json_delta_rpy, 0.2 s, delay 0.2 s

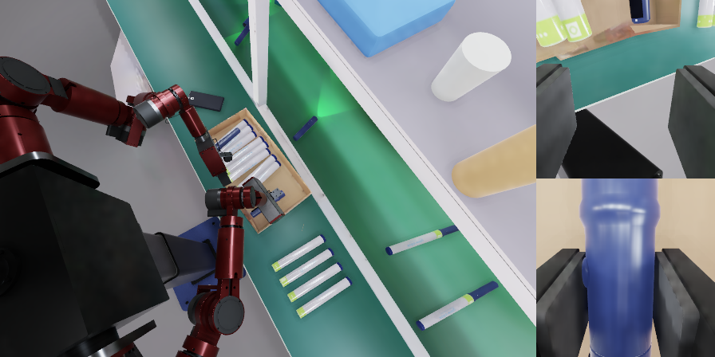R 458 -16 39, 27 3 -96, 11 -99 0, 26. L 354 104 160, 2 -62 -79, -7 -78 62, 39. Camera 344 -169 940, 16 25 -96, 87 -49 2

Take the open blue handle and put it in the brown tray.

{"right": {"position": {"x": -0.4, "y": 0.1, "z": -2.0}, "rotation": {"roll": -0.1, "pitch": 0.0, "yaw": 0.0}, "grip": 0.26}, "left": {"grip": 0.48}}
